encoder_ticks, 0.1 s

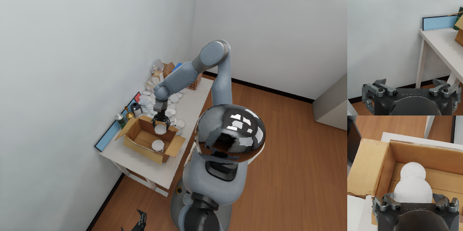R joints -85 -64 33 114 72 7 -44, 368 -199 215, -4 29 -96, 99 16 1, 85. L joints 108 -80 -72 -136 -13 35 44, 306 318 113, 78 -23 -57, -28 -96 1, 103. Camera 78 240 1071, 24 -55 -80, -92 -40 0
1082,1321,2423,3341,2869,2130,1550,85,3278,1135,1225,499,1895,2444,2552,103

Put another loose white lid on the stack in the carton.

1079,1319,2425,3343,2868,2128,1553,63,3278,1135,1225,499,1895,2444,2552,103
